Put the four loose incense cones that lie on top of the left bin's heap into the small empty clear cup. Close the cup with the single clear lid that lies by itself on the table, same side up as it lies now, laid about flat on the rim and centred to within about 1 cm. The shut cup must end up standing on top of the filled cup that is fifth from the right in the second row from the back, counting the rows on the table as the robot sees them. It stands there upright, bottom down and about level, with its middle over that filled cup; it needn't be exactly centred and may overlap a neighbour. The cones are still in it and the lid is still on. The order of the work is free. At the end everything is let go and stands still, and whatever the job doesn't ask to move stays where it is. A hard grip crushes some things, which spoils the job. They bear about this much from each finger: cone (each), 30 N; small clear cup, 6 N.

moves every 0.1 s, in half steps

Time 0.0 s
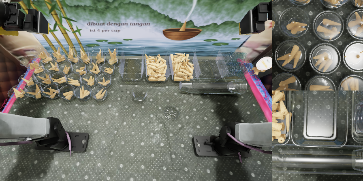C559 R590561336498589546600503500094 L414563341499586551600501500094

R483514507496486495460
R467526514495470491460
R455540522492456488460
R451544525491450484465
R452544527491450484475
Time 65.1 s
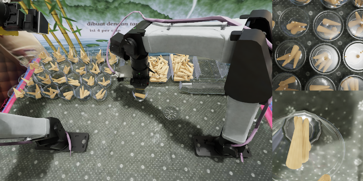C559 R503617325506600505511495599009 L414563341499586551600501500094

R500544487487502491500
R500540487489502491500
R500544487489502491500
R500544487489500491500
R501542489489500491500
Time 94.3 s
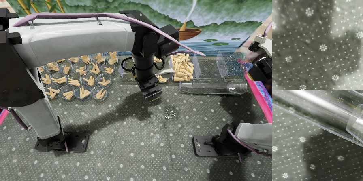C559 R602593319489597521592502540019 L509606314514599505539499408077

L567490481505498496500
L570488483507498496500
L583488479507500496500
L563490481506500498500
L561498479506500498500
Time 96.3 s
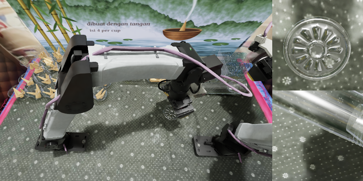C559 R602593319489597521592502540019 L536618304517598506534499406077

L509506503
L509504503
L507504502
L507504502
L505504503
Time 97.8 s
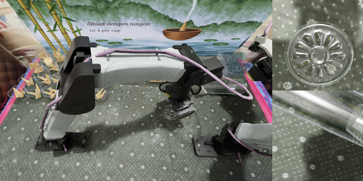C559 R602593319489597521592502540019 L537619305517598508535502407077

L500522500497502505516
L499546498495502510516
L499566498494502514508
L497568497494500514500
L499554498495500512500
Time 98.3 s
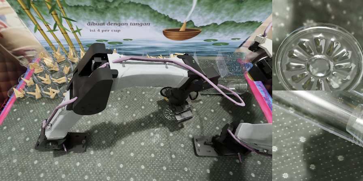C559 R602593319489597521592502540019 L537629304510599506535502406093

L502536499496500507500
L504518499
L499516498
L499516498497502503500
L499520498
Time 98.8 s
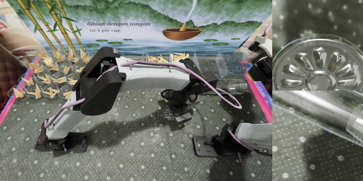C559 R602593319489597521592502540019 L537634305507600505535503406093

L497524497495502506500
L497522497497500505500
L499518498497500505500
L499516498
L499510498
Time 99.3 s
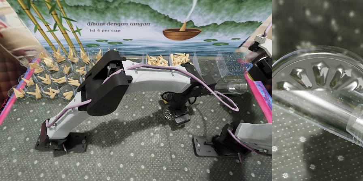C559 R602593319489597521592502540019 L537638305504600505535503406093

L495504497
L495502497
L497502497
L497502497
L495502497
L497502497
L497502497
L497502497
hold
L498502499498500501495
L498502499498500501495
L498502499498500501495
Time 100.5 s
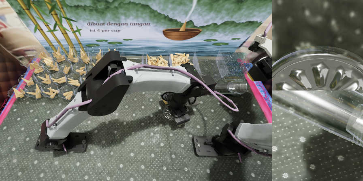C559 R602593319489597521592502540019 L537639305504600504535503406089

L498502501501500502495
L498502501501500502495
L498502501501500502495
L498500501500500500495
L498500501500500500495
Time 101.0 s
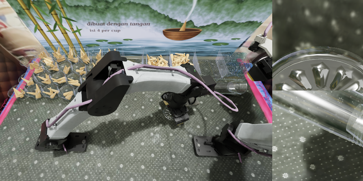C559 R602593319489597521592502540019 L537639305504600504535503406080

L498500501500500500495
L498500501500500500495
L498500501500500500495
L498500501500500500495
L498500501500500500495
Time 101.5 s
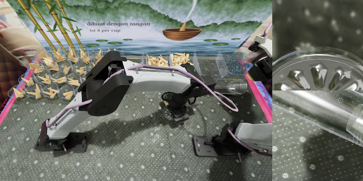C559 R602593319489597521592502540019 L537639305504600504535503406075

L498500501500500500495
L498500501500500500508
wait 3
L496484499
L492466500
L474432510501498502500
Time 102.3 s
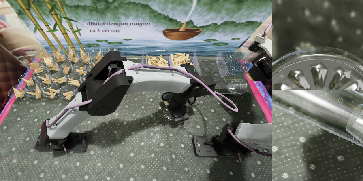C559 R602593319489597521592502540019 L537639304503600504535503406075

L453400519501494502500
L435362528504492499500
L426340539505490494500
L447374531505492494500
L431396534506492498500
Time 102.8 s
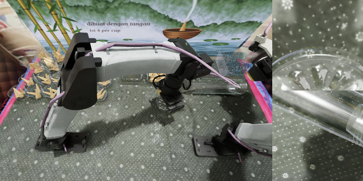C559 R602593319489597521592502540019 L527619309504600504540503409075

L413414535505492503500
L399426539505492503500
L401426547508492500500
L411436544510494497500
L439454531508498498500
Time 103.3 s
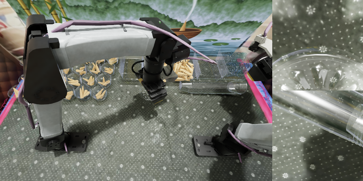C559 R602593319489597521592502540019 L509610315500600505546504411075

L440468531508498498500
L435472533507498496500
L420472539507496496500
L443466539510498493500
L448466541512500490500
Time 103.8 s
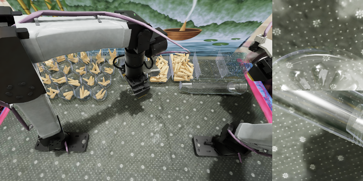C559 R602593319489597521592502540019 L494609320498600504550505413075

L443472539510500493500
L429474541510498493500
L445472538510498493500
L445472538513500494500
L443474539511500495500
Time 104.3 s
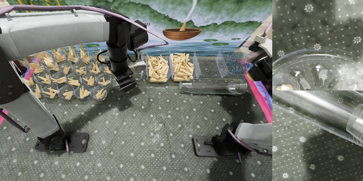C559 R602593319489597521592502540019 L482608325499600505552505415075

L427476541511498495500
L440474537511498495500
L442472537511500496500
L440474537511502496500
L424478540510500497500
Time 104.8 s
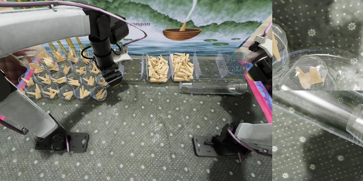C559 R602593319489597521592502540019 L468607331499600506556506417075

L439478533510500497500
L442476535511502496500
L438476536511502496500
L424476540511500496500
L439476533512500498500
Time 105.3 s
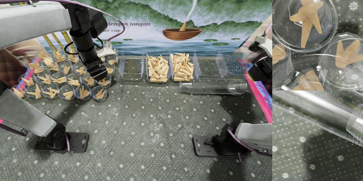C559 R602593319489597521592502540019 L453607337499600507560506420075

L443476532510502499500
L437478534510502499500
L423478541510500499500
L439478533510500499500
L444476534512502498500
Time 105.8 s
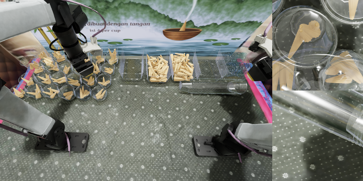C559 R602593319489597521592502540019 L439606342498600507563507422075

L439476540512502498500
L424474546512500498500
L441474541512500498500
L445476546512504498500
L441480545510504499500
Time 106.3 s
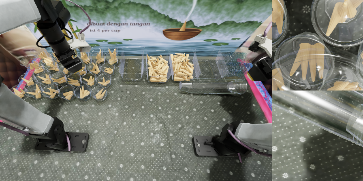C559 R602593319489597521592502540019 L426605346498600509565508424075

L426480552510500499500
L441480545510500499500
L443478545510502499500
L439478546510502499500
L425478550510500499500
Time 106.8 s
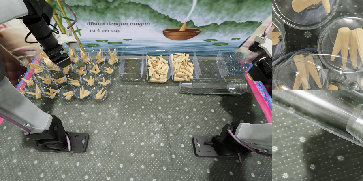C559 R602593319489597521592502540019 L412605353497599511567510427075

L439482540508500500500
L441482539508500500500
L438480542508500500500
L425478548510498499500
L438480536508498500500
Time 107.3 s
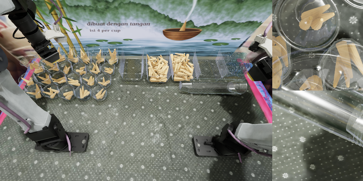C559 R602593319489597521592502540019 L398604360496599513570512430075

L439482531506500498500
L441482533506502498500
L438484538506500498500
L440486529
L464486519
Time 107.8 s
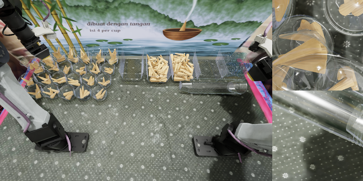C559 R602593319489597521592502540019 L387604365496599514572513431075

L479494515501502498500
L486502510499502496500
L485508513498500494500
L483510512499500496500
L485504511499498496500
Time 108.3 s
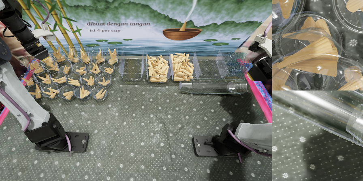C559 R602593319489597521592502540019 L383608366497599510572509431075

L486500510
L487498512501500498500
L486500510501500496500
L489498512
L490494509
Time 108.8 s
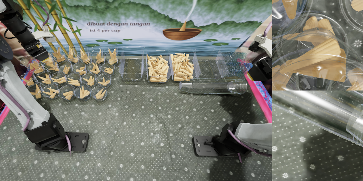C559 R602593319489597521592502540019 L381610366498600508572507431075

L496490507
L496486507
L496486507
L496486507
L495490506
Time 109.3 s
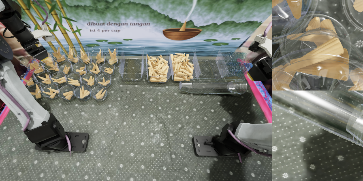C559 R602593319489597521592502540019 L381609367499600510572508431075

L499496502
hold
hold
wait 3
L499508502498500501500
L499514502496500499500
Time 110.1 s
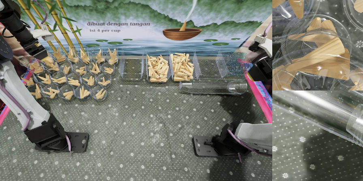C559 R602593319489597521592502540019 L381610367500600510572507431075

L501520502494500500500
L502520499494500500500
L502518499
L502516499494500500500
L502518499
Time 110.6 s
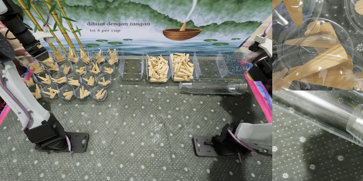C559 R602593319489597521592502540019 L381613368501600507572504431075

L501516498
L501508498
L501502498
L503502497
L501502498
L501502498
hold
L501502498
L501502498
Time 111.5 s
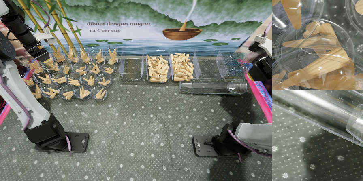C559 R602593319489597521592502540019 L381614368501600506572503431075

hold
hold
hold
hold
hold
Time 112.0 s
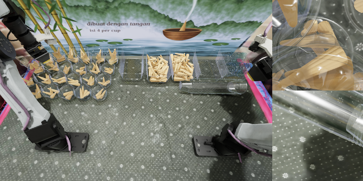C559 R602593319489597521592502540019 L380615367501600504572502431075

L501490502502500499514
L501484502502500499514
L501452502507500502508
L501418502509500503500
L499376502516500505500
